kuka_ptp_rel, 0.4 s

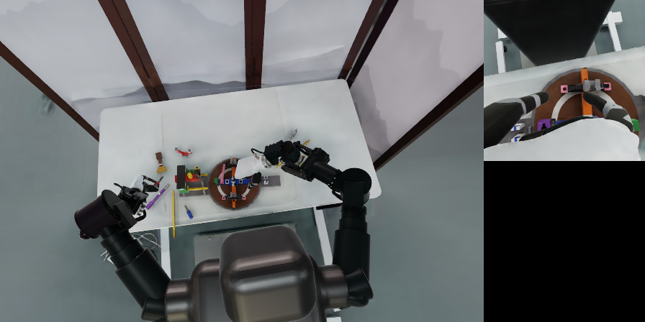R joints 81 -15 -3 61 -90 22 37, 355 3 149, -51 6 -86, 13 99 -1, 36, tips -31 127 185, -37 178 193, -34 130 137, -57 133 135, -75 133 133. L joints -106 35 77 -94 -29 19 -8, 416 347 93, 26 -67 -70, 76 59 -28, 13, tips 46 133 180, 52 163 187, 48 129 136, 70 130 131, 89 132 128. Camera 40 19 1244, 36 -2 -93, -8 -100 -2

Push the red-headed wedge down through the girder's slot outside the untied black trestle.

R: GRIP(40.5)
L: PTP_REL {A1 -5.45, A2 4.30, A3 1.01, A4 -3.77, A5 -2.79, A6 -3.89, A7 4.09}
L: GRIP(0.0)
